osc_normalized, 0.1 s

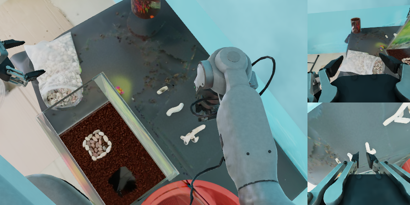R 465 -100 66, -11 6 -99, -63 -77 2, 25. L 299 335 137, 79 -20 -58, -25 -97 0, 100. Camera 145 -198 1096, 25 20 -95, 63 -78 0

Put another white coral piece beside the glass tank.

[0.006, -0.077, -0.003, -0.011, -0.003, -0.052, 0.51, 0.000, 0.000, 0.000, 0.000, 0.000, 0.000, -1.00]
